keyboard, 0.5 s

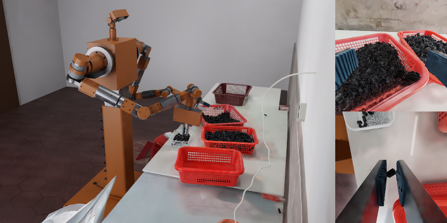R 105 772 1752, -9 99 13, 94 12 -31, 12. L 264 738 2105, 88 36 -32, -33 -2 -94, 88. Camera 916, 0 34 94, 100 0 0

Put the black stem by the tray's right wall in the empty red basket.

R> d29 r60 s91 k3 e5 l3 x5
